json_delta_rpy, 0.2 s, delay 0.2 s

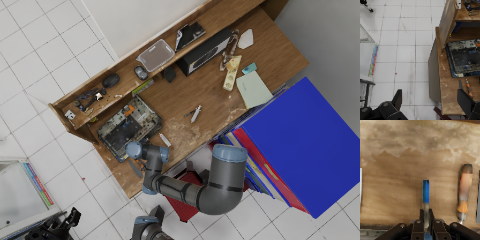R 433 -39 39, 0 0 -100, -13 99 0, 11. L 374 319 420, 48 -3 -88, -1 -100 3, 87. Camera 291 -187 1345, 13 -10 -99, -60 -80 0

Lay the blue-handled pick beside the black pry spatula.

{"right": {"position": {"x": 0.4, "y": -0.2, "z": -0.2}, "rotation": {"roll": 0.0, "pitch": 0.0, "yaw": 0.1}, "grip": 0.00}}
